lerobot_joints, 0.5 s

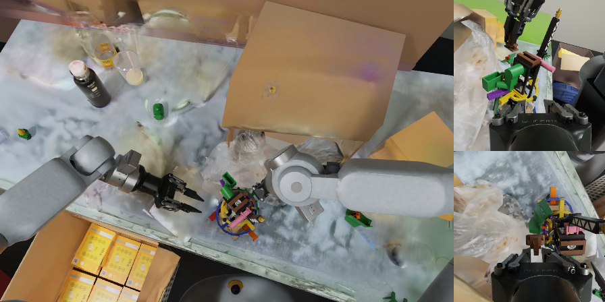R joints -131 -53 97 123 -20 38 -56, 378 -58 265, 20 15 -97, -58 82 1, 19. L joints -25 -26 89 -96 -63 0 65, 342 102 224, -29 -81 -51, -95 20 23, 32. Camera 151 36 1158, 34 -1 -94, -4 -100 0
{"right_j1.pos": -131.3, "right_j2.pos": -53.0, "right_j3.pos": 97.4, "right_j4.pos": 123.0, "right_j5.pos": -20.4, "right_j6.pos": 37.8, "right_j7.pos": -55.8, "right_grip.pos": 19, "left_j1.pos": -25.1, "left_j2.pos": -25.7, "left_j3.pos": 88.6, "left_j4.pos": -96.3, "left_j5.pos": -63.5, "left_j6.pos": -0.1, "left_j7.pos": 65.4, "left_grip.pos": 31}

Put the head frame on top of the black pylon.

{"right_j1.pos": -128.0, "right_j2.pos": -56.9, "right_j3.pos": 95.8, "right_j4.pos": 121.9, "right_j5.pos": -19.3, "right_j6.pos": 37.2, "right_j7.pos": -53.0, "right_grip.pos": 0, "left_j1.pos": -25.1, "left_j2.pos": -25.7, "left_j3.pos": 88.6, "left_j4.pos": -96.3, "left_j5.pos": -63.5, "left_j6.pos": -0.1, "left_j7.pos": 65.4, "left_grip.pos": 31}
